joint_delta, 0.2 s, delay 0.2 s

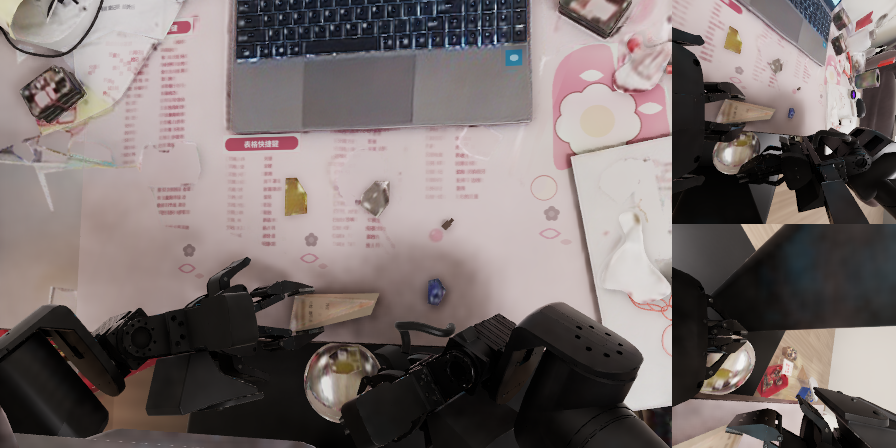R joints 24 -32 42 -92 27 -23 56, 0 -14 -2, -41 72 -56, 87 50 0, 4. L joints 36 40 -37 -128 -21 32 -31, 122 39 36, 14 -63 -77, -98 -21 -1, 38. Camera 153 -203 853, 8 25 -97, 2 -97 -25

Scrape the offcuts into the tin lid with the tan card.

R505466486507480470497496 L364371531569523605475494
